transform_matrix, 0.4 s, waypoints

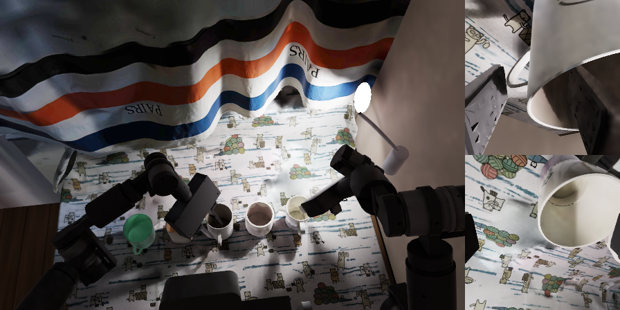R 394 -307 141, 26 22 -94, -49 87 7, 86. L 360 -8 103, -27 -38 -88, 80 -60 2, 40. Camera -46 -44 1233, 49 -3 -87, -11 -99 -2
right matrix: -0.832 -0.493 0.255 0.394 -0.448 0.868 0.216 -0.307 -0.328 0.065 -0.942 0.141; gripper: 0.086
left matrix: 0.539 0.799 -0.268 0.360 0.701 -0.602 -0.383 -0.008 -0.467 0.019 -0.884 0.103; gripper: 0.040

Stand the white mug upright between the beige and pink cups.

right matrix: -0.832 -0.493 0.255 0.394 -0.448 0.867 0.216 -0.307 -0.328 0.066 -0.942 0.141
left matrix: 0.538 0.799 -0.268 0.362 0.702 -0.601 -0.383 -0.003 -0.467 0.018 -0.884 0.113
